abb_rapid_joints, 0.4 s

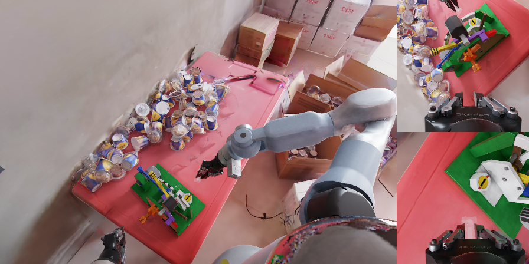R joints -131 3 77 126 -17 -1 -37, 379 -278 53, 43 28 -86, 70 49 51, 18. L joints -86 -39 111 -133 -28 18 24, 411 53 238, 46 -45 -77, -54 54 -64, 21. Camera 149 61 906, 34 -50 -80, -82 -57 0
T_ROB_R: MoveAbsJ [-131.3,2.9,77.2,125.5,-17.1,-1.3,-36.7], vmax, fine, tool0;
T_ROB_R: g_MoveTo 17.9;
T_ROB_L: MoveAbsJ [-85.7,-39.4,111.2,-133.4,-27.9,17.7,23.8], vmax, fine, tool0;
T_ROB_L: g_MoveTo 20.7;

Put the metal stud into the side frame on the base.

T_ROB_R: MoveAbsJ [-131.2,-0.5,76.3,110.4,16.1,2.0,-34.4], vmax, fine, tool0;
T_ROB_R: g_MoveTo 0.0;
T_ROB_L: g_MoveTo 21.4;
